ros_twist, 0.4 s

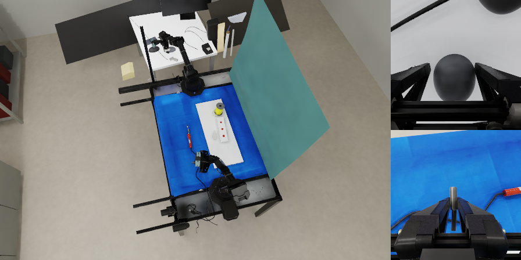R -149 -246 116, -62 34 -71, 27 94 21, 10. L -132 961 -17, 13 2 -99, -1 100 2, 61. Camera -306 -850 1864, 11 44 -89, 97 -24 0

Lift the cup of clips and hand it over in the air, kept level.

right_twist: {linear: {x: 0.192, y: 0.220, z: 0.012}, angular: {x: -0.12, y: 0.04, z: -0.91}}
right_gripper: {position: 0.000}
left_twist: {linear: {x: 0.002, y: -0.001, z: 0.003}, angular: {x: 0.01, y: 0.02, z: -0.01}}
left_gripper: {position: 0.021}
